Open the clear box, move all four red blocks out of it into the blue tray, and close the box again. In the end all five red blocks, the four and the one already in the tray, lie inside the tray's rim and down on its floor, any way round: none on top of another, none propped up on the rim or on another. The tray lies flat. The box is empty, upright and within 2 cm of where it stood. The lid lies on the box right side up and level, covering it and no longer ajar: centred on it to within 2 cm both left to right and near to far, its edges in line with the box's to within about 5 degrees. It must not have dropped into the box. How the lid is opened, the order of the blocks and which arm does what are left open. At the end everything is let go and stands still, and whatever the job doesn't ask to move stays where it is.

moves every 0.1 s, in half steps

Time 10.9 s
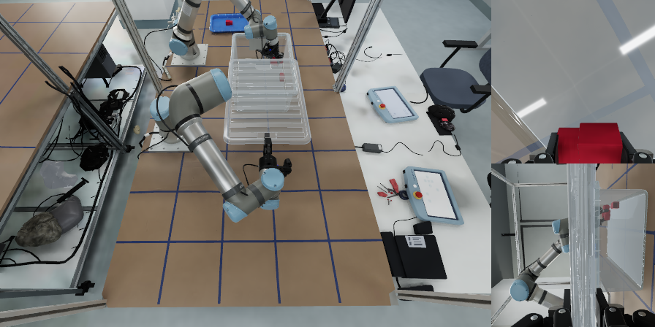C561 R526693397501500600500600500023 L555747596520596517417508555055

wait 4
L496486496
L494470494
L484432494
L478398494
L464358505500498500490
L454328517500496500490
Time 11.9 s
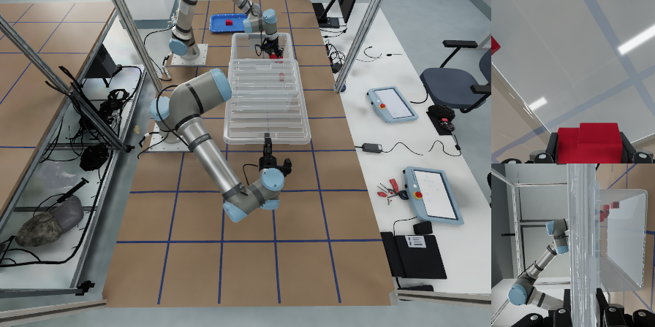C561 R526693397501500600500600500023 L552736595520597517417508555055

L444306529
L441294539500494500490
L435294557500492498490
L431296573500492498490
L430332609500490498490
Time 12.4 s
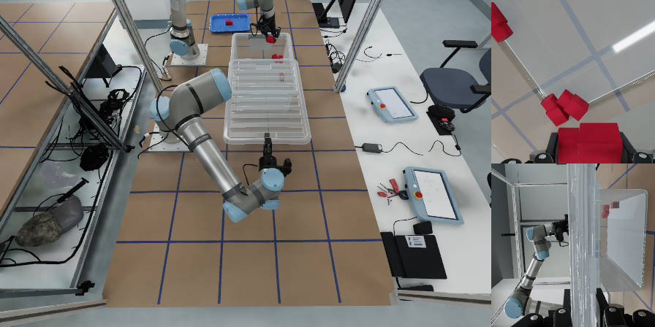C561 R526693397501500600500600500023 L544707602520596517415508552055

L428366641500490500490
L427422671500488500490
L423470689500488500490
L417512697500488500490
L413540699500488500490
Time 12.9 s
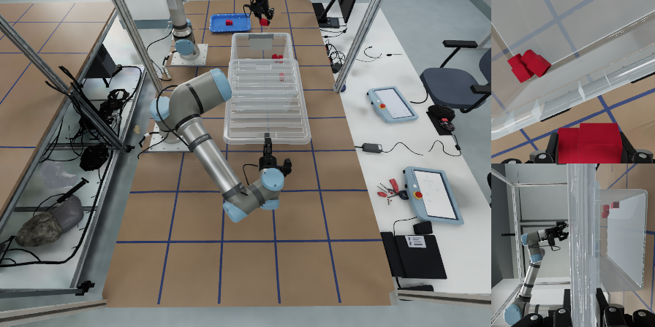C561 R526693397501500600500600500023 L533695627519596518412508547055

L409558698500488500490
L405570696500488500490
L403578694500488500490
L401582690500490500490
L399584690500490500490
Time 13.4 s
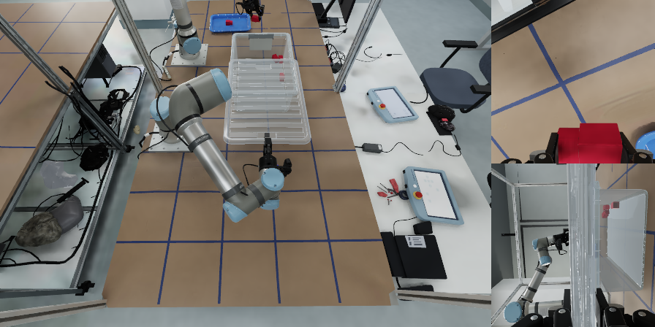C561 R526693397501500600500600500023 L519705657518596520409508542055

L397586688500490500490
L397586688500490500490
L397586686500490500490
L397588686500490500490
L397590686500490500490
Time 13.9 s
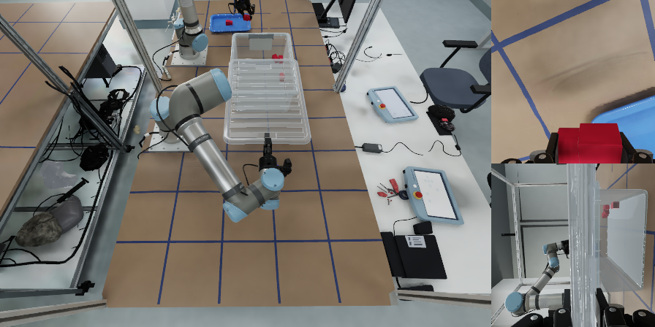C561 R526693397501500600500600500023 L505718686517596521407508537055

L403592678500490500490
L407596670500490500490
L424602635500492500490
L440608605498494500490
L459606569
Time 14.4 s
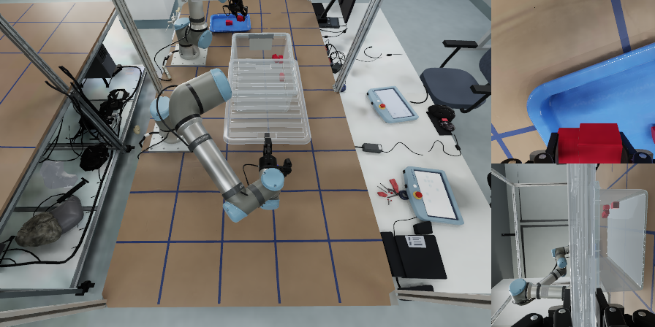C561 R526693397501500600500600500023 L492732710516596521406509533055

L473602540
L484592522
L490582510
L494560502
L496540500
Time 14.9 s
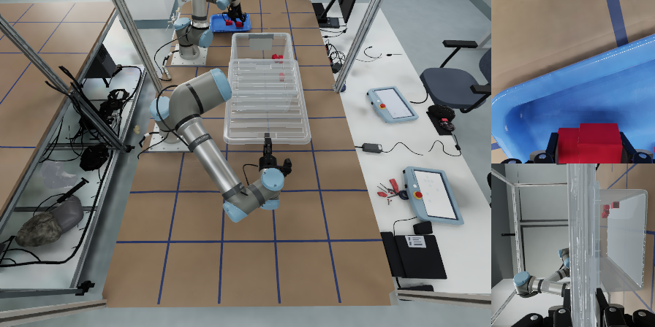C561 R526693397501500600500600500023 L490745714516596521406509532055

L498522498
L498512498
L498506498
L498504498
L500504498
